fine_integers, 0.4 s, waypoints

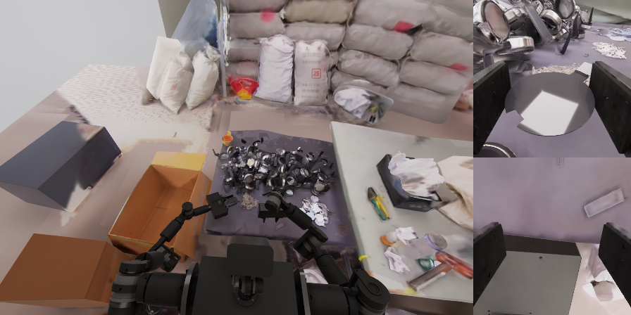R 404 -146 123, 0 -1 -100, 8 -100 1, 63. L 550 79 70, 49 -86 -16, -87 -49 2, 52. Camera -85 26 1214, 66 4 -75, 6 -100 1
40423,-14626,12253,31322,1301,-57,6350,55045,7921,6955,17273,-9869,14545,5205

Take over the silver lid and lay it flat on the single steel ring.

40423,-14627,12253,31322,1298,-57,6273,57243,13996,6723,18055,-9369,15181,4839
